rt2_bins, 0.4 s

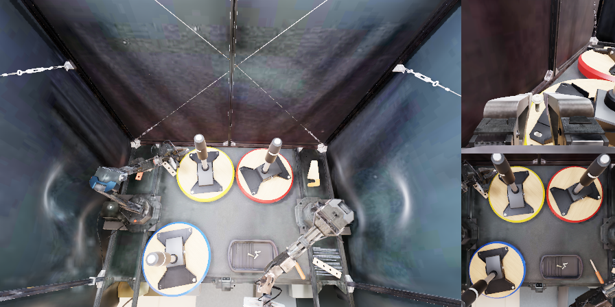R -457 -121 246, -90 16 -41, -17 -99 -1, 19. L 327 241 138, 55 -81 -23, -83 -56 -1, 10. Camera -217 9 1240, 43 -1 -90, 2 -100 2

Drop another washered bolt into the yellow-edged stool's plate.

0 128 128 128 128 128 128 177 133 124 113 140 135 140 255
